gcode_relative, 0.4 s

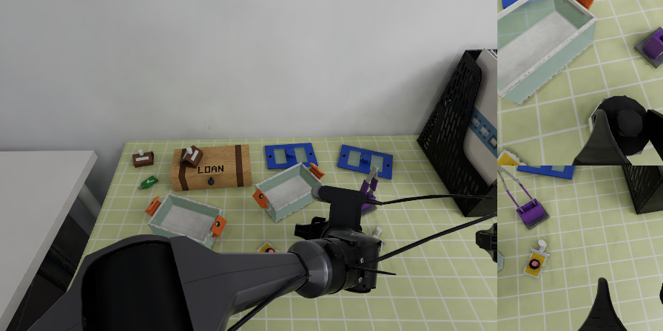R 214 -332 164, 56 -9 -82, -16 -99 0, 49. L 297 -108 58, 62 -15 -77, -23 -97 0, 37. Camera 13 42 567, 67 2 -74, 0 -100 -3

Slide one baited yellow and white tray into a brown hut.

T1 G91 G1 X14.1 Y53.9 Z-4.8 A1.6 B-2.5 C10.4 S49.8
T2 G91 G1 X-5.4 Y13.3 Z41.6 A0.0 B0.0 C0.0 S37.4
